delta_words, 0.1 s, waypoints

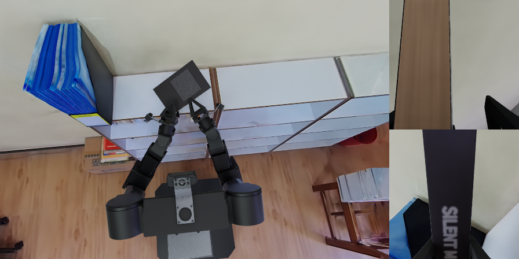R -21 826 402, -54 -33 77, 10 89 45, 27. L -96 823 392, 25 -47 84, -9 -88 -47, 57. Camera 1212, -1 95 31, 100 1 0

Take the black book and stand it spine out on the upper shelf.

R right 2 up 1 near 1 tipaway 1 close 27 L left 9 down 15 near 22 tipnear 1 close 1
